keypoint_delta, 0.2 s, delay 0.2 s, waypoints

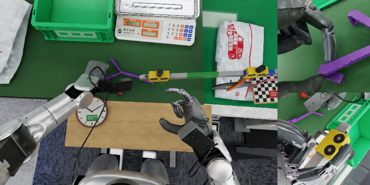R 69 560 85, -98 10 18, 18 -1 98, 66, tips 76 114 123, 70 163 133, 26 100 80, 22 99 84, 8 124 87. L -136 897 244, -1 100 1, -14 1 -99, 8, tips 36 -139 98, 22 -131 143, -11 -109 87, -17 -112 85, -26 -133 88. Camera 908, 0 98 20, 100 0 0

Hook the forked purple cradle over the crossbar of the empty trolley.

R500499500499501495500501504t500501500i500499500r500500500 L500480500501500508499500492t500500501i500500500
